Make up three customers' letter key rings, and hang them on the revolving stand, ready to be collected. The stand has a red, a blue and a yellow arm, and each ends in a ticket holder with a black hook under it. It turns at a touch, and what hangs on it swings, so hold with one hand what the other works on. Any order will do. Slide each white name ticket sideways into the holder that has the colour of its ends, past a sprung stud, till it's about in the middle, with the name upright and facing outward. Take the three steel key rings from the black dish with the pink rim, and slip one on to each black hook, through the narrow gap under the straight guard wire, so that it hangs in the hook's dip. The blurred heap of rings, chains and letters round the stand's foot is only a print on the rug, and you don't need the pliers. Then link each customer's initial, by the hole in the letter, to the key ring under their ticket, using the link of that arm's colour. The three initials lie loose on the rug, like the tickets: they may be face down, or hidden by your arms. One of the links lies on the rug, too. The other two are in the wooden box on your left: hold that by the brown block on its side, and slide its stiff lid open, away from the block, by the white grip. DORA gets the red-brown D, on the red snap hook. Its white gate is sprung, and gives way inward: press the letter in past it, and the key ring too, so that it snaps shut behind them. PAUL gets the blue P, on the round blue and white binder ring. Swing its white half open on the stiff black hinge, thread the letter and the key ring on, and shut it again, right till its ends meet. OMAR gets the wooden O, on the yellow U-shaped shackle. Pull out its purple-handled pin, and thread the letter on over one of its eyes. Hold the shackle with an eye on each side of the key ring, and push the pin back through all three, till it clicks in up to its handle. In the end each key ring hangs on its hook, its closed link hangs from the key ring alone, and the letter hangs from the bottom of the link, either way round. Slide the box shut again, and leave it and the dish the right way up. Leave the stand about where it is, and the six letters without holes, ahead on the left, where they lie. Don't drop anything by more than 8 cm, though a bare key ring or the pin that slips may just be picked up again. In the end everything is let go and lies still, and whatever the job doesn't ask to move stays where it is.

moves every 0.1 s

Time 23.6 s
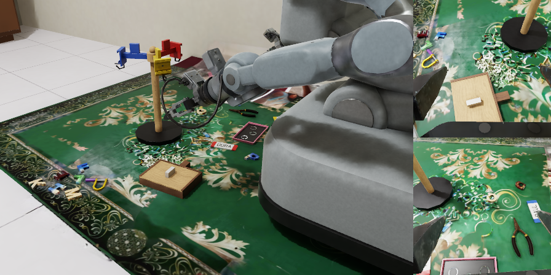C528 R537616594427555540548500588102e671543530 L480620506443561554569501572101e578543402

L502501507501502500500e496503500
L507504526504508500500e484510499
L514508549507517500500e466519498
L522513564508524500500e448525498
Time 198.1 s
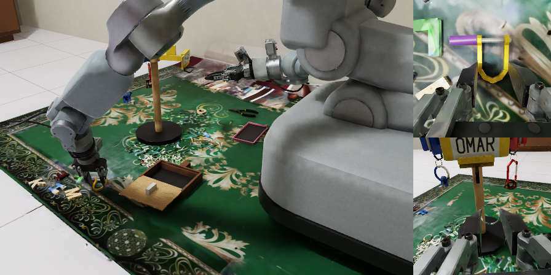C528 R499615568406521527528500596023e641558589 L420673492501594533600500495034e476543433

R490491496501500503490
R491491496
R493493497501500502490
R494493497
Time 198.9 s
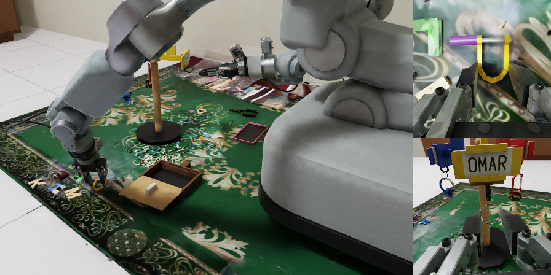C528 R494610566405516528528499596023e639561587 L420673492501594533600500495034e476543433

R498498498
hold
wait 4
R495498503500497500490
R490497506500495500490
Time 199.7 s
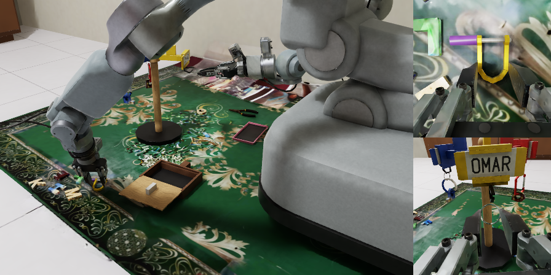C528 R493610566405517526526500597023e638561587 L420673492501594533600500495034e476543433

R489496508501497501490
R491497505
R492500503
R492500503
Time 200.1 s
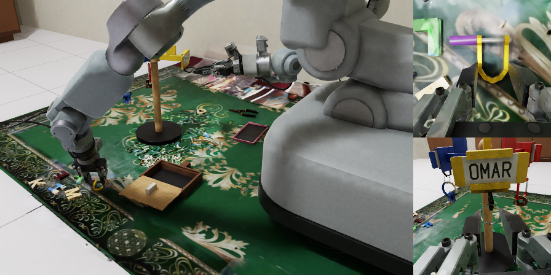C528 R489610567404516524524499597023e636561589 L420673492501594533600500495034e476543433

R493502503
R494505502
R495506502
R495506503
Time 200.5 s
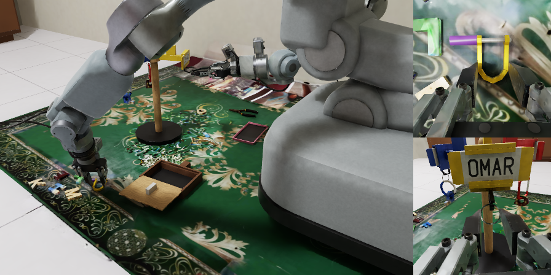C528 R487611568404516524524499597023e634562588 L420673492501594533600500495034e476543433

R497503502500500500515
R499501502500500500515
R499500501500499500513
hold
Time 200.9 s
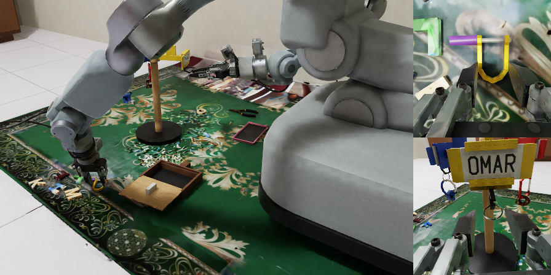C528 R487612568404516523524499597036e634562588 L420673492501594533600500495034e476543433

R500500503
R500500502
hold
R506500500
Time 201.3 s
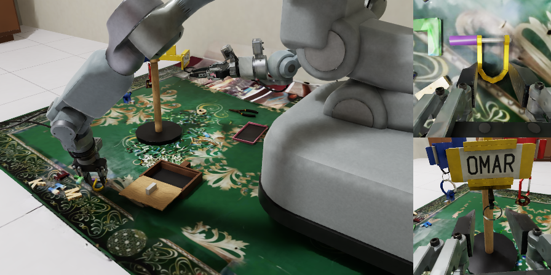C528 R487612568404515523523499597037e634562588 L420673492501594533600500495034e476543433

R511499499
R513500498
R507500498
R506500498
